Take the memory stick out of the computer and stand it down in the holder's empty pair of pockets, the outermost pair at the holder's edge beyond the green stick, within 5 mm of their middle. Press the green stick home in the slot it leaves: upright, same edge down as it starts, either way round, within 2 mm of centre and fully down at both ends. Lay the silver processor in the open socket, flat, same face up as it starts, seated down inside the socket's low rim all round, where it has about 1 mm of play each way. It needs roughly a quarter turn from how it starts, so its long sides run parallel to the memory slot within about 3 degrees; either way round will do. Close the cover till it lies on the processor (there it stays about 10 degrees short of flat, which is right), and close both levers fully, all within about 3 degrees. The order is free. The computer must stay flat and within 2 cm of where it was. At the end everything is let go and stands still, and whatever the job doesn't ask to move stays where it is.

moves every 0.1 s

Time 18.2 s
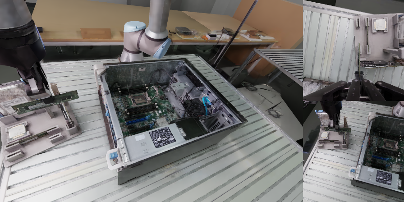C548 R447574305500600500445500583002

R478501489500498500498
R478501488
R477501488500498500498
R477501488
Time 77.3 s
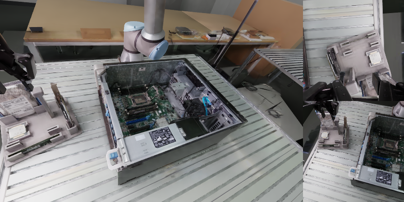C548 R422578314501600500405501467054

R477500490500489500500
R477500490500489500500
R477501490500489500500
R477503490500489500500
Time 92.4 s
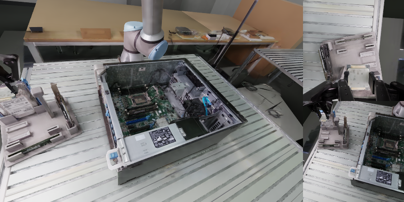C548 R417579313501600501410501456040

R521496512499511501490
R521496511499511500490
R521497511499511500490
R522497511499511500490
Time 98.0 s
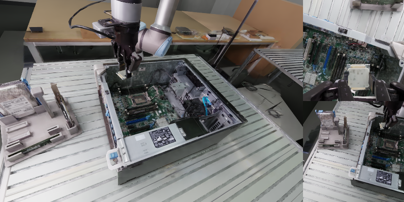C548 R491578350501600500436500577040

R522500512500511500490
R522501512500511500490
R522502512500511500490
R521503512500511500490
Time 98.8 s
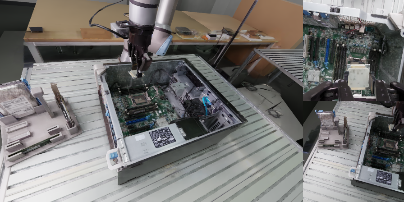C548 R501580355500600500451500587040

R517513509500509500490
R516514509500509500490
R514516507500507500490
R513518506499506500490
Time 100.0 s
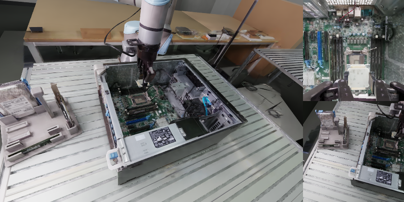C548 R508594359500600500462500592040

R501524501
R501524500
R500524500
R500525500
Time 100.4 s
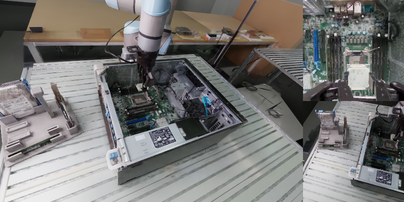C548 R509600359500600500463500593040

R500524500
R500523500
R500521500
R500519500
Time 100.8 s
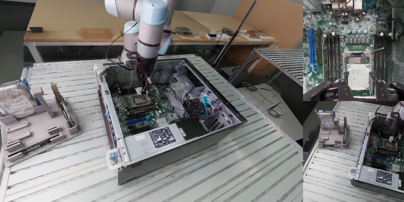C548 R509606359500600500463500593040

R500518500
R500515500
R500513500
R500512500
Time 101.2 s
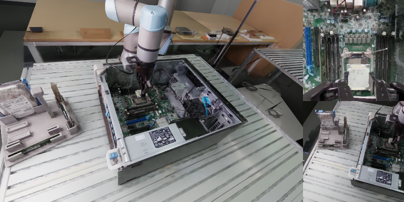C548 R509610359500600500463500593040

R500511500
R500510499
R500509499
R500509499
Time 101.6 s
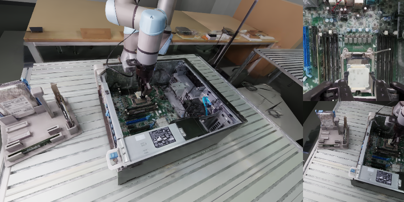C548 R509612359500600500463500593040

R500508500
R499507500
R499506500
R499506500
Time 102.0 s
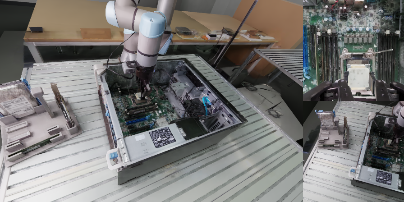C548 R509614359500600500463500593040

R499505500
R499505500
R499504499
R500504499
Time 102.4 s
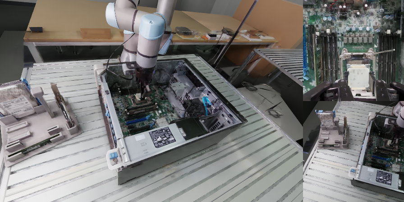C548 R509615359500600500463500593040

R500504499
R500504500
R500504500
R500504500
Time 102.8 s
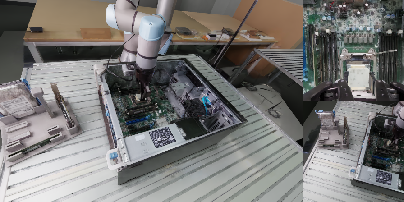C548 R509616359500600500463500593040

R500504500
R500504500
R500503500
R499502499
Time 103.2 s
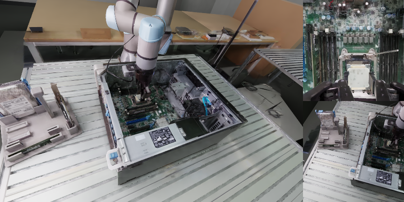C548 R509617359500600500463500593040

R499501499
R499501499
hold
hold
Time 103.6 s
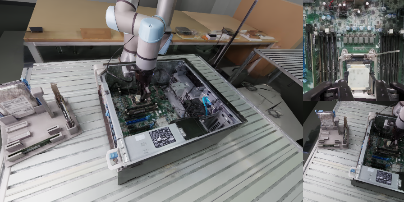C548 R509617359500600500463500593040

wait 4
R500501501
R500501501
R500502500
R500502500
R500502500
R500502500
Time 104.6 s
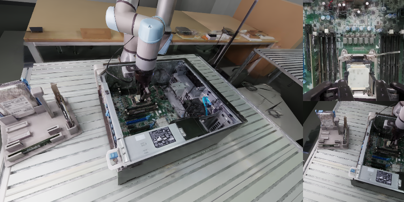C548 R508618359500600500463500593040

hold
R500502500
R500502500
R500502500
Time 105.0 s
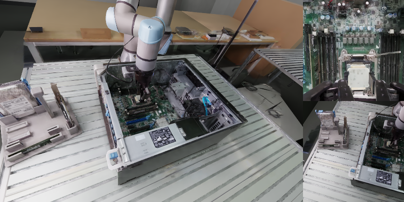C548 R508618359500600500463500593040

R500502500
hold
hold
hold
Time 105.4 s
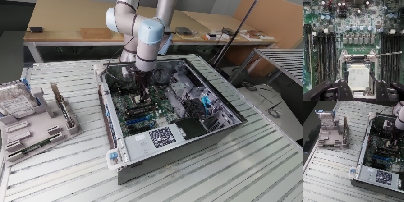C548 R508619359500600500463500593040

hold
hold
R501501500500500500514
R501500500500500500507
R501500500500500500507
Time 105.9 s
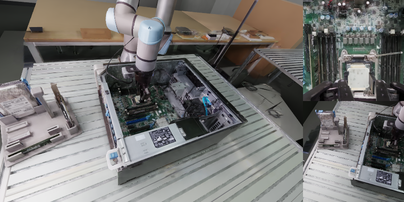C548 R508619359500600500463500593041

R501500501500500500507
R501500501500500500506
hold
hold
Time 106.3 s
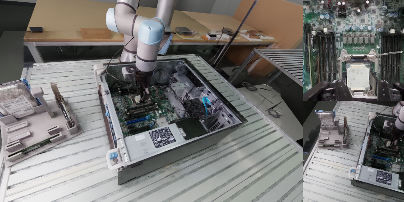C548 R509619359500600500463500593047

hold
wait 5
R499494500500500500483
R500488500500500500483
R500484499500500500483
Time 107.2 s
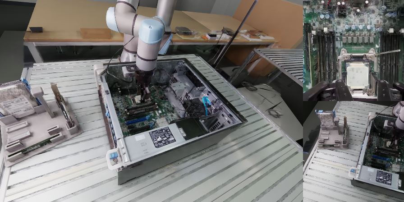C548 R509618359500600500463500593041

R501480499
R502479500500500500495
R505479501
R507479502
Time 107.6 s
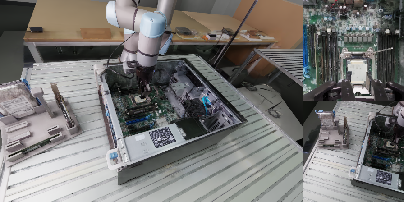C548 R509613359500600500463500593030

R509479503
R510480503
R509482503
R508485503
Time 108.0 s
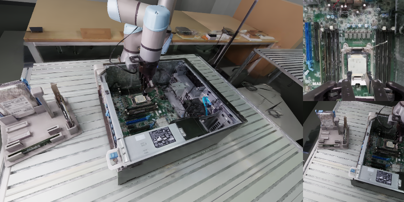C548 R511609360500600500463500593030

R506489502
R504493501
R502496500
R501498499
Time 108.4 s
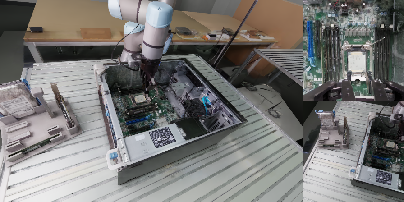C548 R513607361500600500463500593030

hold
hold
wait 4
R497505499500500500518
R494509498500500500518
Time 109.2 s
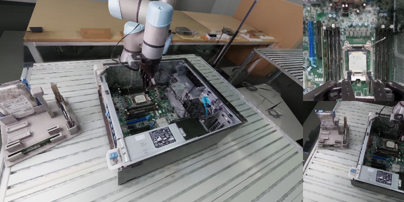C548 R513606360500600500463500593030

R494509498500500500518
R493511498500500500518
R493512498500501500505
R493512498
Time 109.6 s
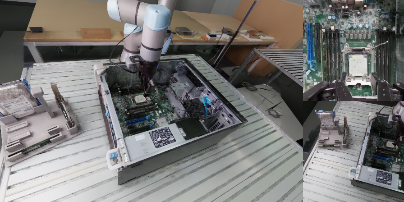C548 R511609359500600500463500593048

R493513498
R494512499
R494512499
R495511499
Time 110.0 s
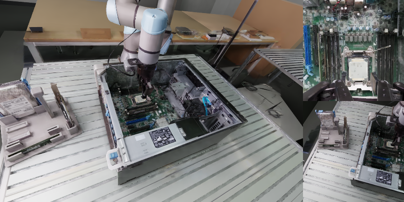C548 R510612359500600500463500593048

R496511500
R497510500
R498509500
R498508500
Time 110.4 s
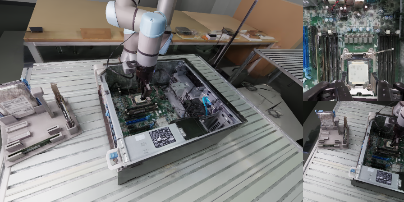C548 R509614359500600500463500593048

R499508500
R499507501
R499506501
R499506501
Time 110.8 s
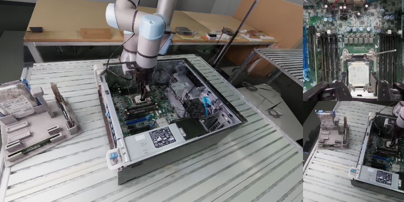C548 R509615359500600500463500593048

R499505501
R499505501
R500505501
R500505501
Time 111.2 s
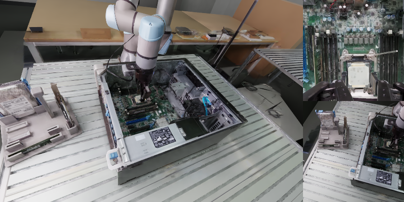C548 R508616359500600500463500593048

R500505501
R500505501
R500505501
R500505501
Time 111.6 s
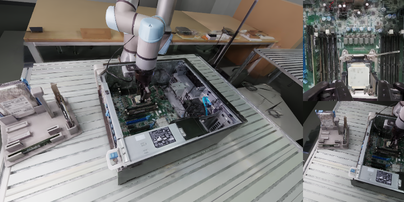C548 R508617359500600500463500593048

R500505501
R500505501
R500504501500500500460
R500503501500500500460
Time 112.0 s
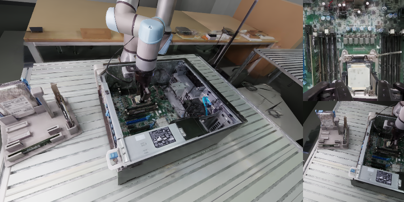C548 R508618359500600500463500593048

R500502501500500500460
hold
R500501501500500500460
R500501501500500500460
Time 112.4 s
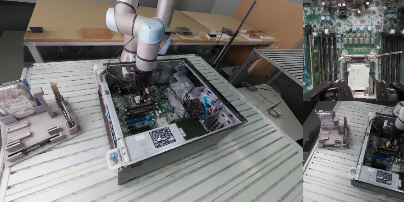C548 R508619359500600499463500593040

R500501501500500500460
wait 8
R500500501
R500499500
R499499501
R499498501
R499499501
R498499500
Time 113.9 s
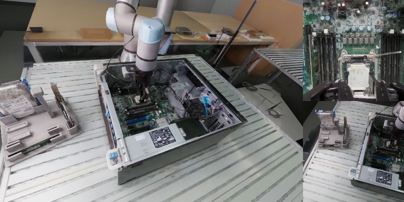C548 R508619359500600500463500593040

R498500500
hold
R499501500
R500502500
hold
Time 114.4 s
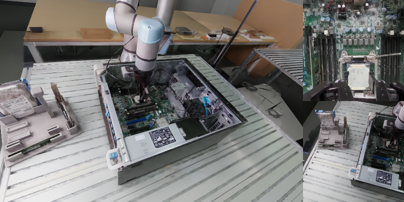C548 R508618358500600499463501593040

hold
hold
hold
hold
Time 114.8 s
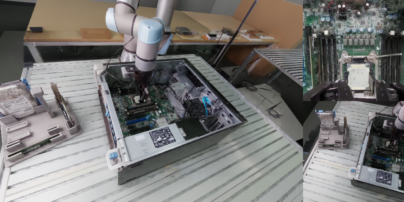C548 R508619358500600499463501593040

hold
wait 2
R500500501501500500514
R500500501501500500507
R500500501501500500507
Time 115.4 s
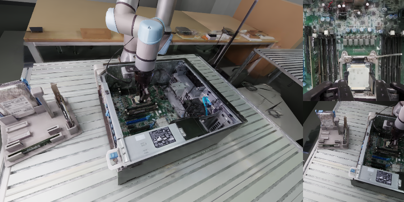C548 R508619358500600499463501593041

R500500501501500500507
R500500501500500500506
hold
hold
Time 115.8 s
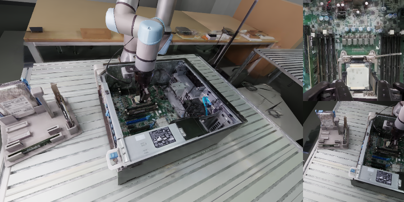C548 R508619359500600500463500593047

hold
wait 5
R501494500500500500483
R501488500500500500483
R502484501500499500483
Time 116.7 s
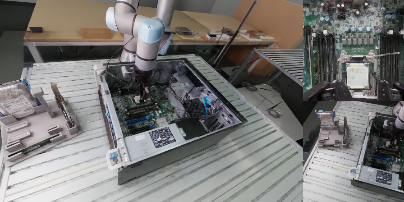C548 R508618359500600500463500593041

R503481500
R505479501500499500495
R507479502
R509479503
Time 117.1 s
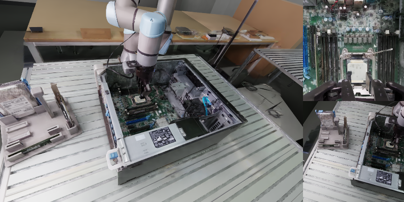C548 R509613359500600499463500593030

R510479504
R511480504
R510482504
R509485503
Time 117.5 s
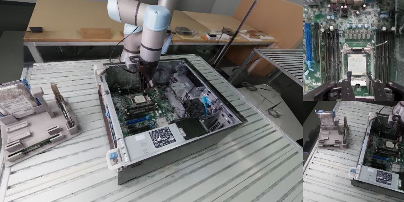C548 R511609360500600499463500593030

R506489502
R504493501
R502496500
R501498500
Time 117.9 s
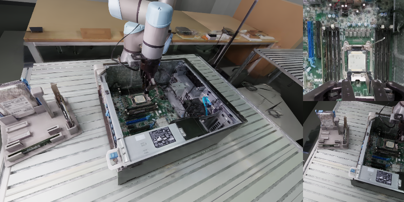C548 R512607361500600499463500593030

hold
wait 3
R505498502
R511497504
R516495506
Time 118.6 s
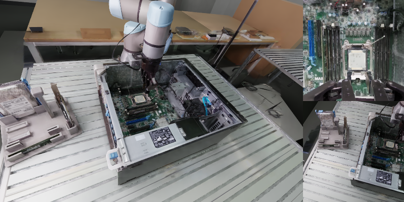C548 R514606361500600500463500593030

R519494508
R521493509
R521493509
R521494509
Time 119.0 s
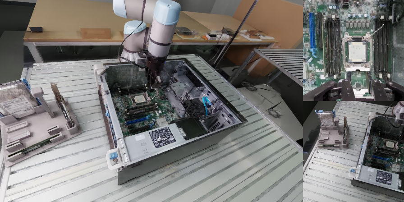C548 R518604363500600499463500593030

R521494509
R522495509
R522496509
R522497510
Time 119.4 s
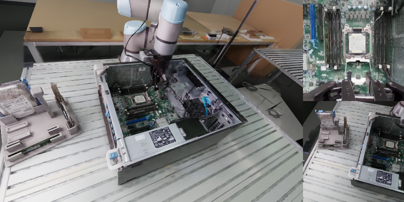C548 R524603365500600499463500593030

R522498510
R522498510
R521503509
R520506508
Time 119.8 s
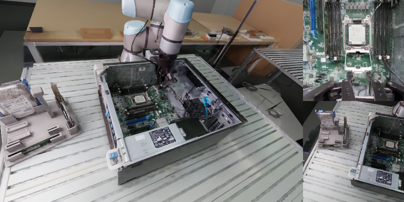C548 R529603367500600499463500593030

R515513506
R511518505
R506522504
R503524503
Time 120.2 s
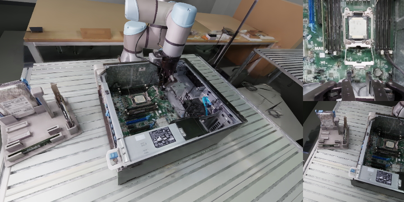C548 R532606368500600499463501593030

R502525502
R497520500
R493515498
R489505496
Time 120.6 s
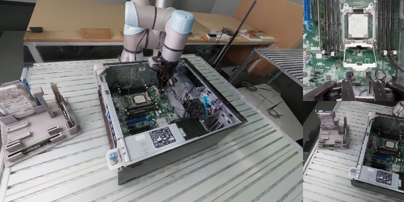C548 R532611368500600499463501593030

R486497495
R485491495
R484487495
R483485493
